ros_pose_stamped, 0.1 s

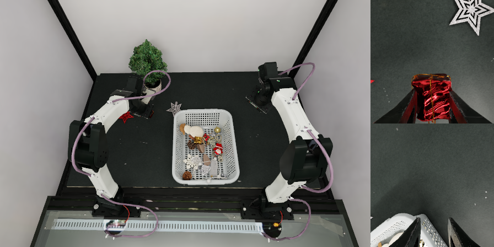R 390 -269 200, 43 4 -90, -57 -76 -31, 26. L 414 207 109, 39 -17 -90, -40 -92 0, 28. Camera -182 -16 941, 54 4 -84, 2 -100 -4
right_pose: {position: {x: 0.3898, y: -0.2692, z: 0.1997}, orientation: {x: -0.917, y: 0.332, z: -0.198, w: 0.095}}
right_gripper: {position: 0.0260}
left_pose: {position: {x: 0.4140, y: 0.2070, z: 0.1086}, orientation: {x: 0.955, y: -0.200, z: 0.216, w: 0.045}}
left_gripper: {position: 0.0280}

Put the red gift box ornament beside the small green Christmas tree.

right_pose: {position: {x: 0.3898, y: -0.2693, z: 0.1997}, orientation: {x: -0.917, y: 0.332, z: -0.198, w: 0.095}}
right_gripper: {position: 0.0256}
left_pose: {position: {x: 0.4411, y: 0.2198, z: 0.0751}, orientation: {x: 0.946, y: -0.210, z: 0.240, w: 0.059}}
left_gripper: {position: 0.0228}
